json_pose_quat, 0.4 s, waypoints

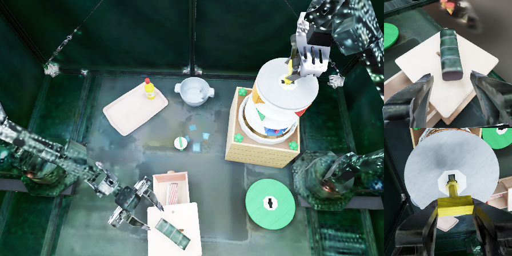R 157 -249 422, -1 -1 -100, -100 6 1, 42. L -165 81 148, -48 -77 -42, -84 54 0, 51. Camera -232 -27 927, 41 2 -91, 5 -100 1
{"right": {"position": [0.157, -0.249, 0.422], "rotation": [0.008, 0.685, -0.728, 0.002], "gripper": 0.042}, "left": {"position": [-0.165, 0.081, 0.148], "rotation": [0.469, 0.406, -0.740, 0.259], "gripper": 0.051}}

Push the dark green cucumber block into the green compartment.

{"right": {"rotation": [0.008, 0.686, -0.728, 0.001], "gripper": 0.000}, "left": {"position": [-0.180, 0.056, 0.136], "gripper": 0.052}}
